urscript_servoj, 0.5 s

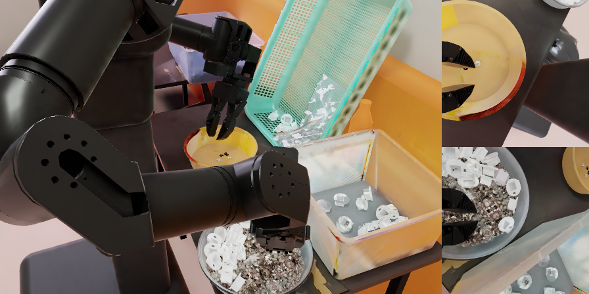R joints 54 -47 -17 -126 2 25 46, 203 -328 68, 24 41 -88, 87 -50 0, 11. L joints -27 35 -54 -93 -23 -21 -90, 242 78 67, -45 -23 -86, -45 89 -1, 26. Camera -104 -782 686, 31 75 -58, 92 -39 0
servoj([0.9426, -0.8170, -0.2896, -2.1905, 0.0294, 0.4287, 0.8083]) # right
rq_move(224) # right
servoj([-0.4716, 0.6116, -0.9489, -1.6211, -0.4037, -0.3643, -1.5704]) # left
rq_move(186) # left

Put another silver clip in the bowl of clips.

servoj([0.8875, -0.7979, -0.2230, -2.1000, 0.0421, 0.3921, 0.7737]) # right
rq_move(178) # right
servoj([-0.6205, 0.4768, -1.1366, -1.3364, -0.4254, -0.5627, -1.5047]) # left
rq_move(205) # left
